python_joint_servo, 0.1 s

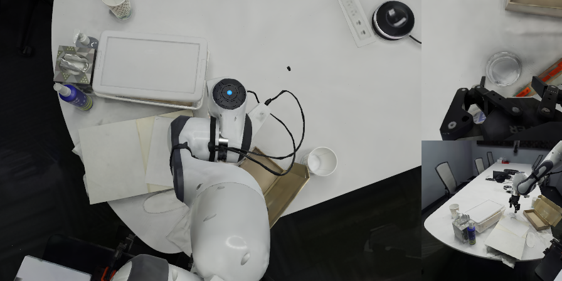R joints -27 56 19 -97 -32 149 -61, 631 -81 68, -1 0 -100, -95 32 1, 88. Camera 464 -94 1011, 11 3 -99, 26 -96 0
arm.servo_j([-0.468, 0.982, 0.329, -1.701, -0.556, 2.593, -1.061])
arm.gripper.move(0.088)

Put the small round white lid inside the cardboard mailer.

arm.servo_j([-0.467, 0.990, 0.328, -1.696, -0.557, 2.594, -1.064])
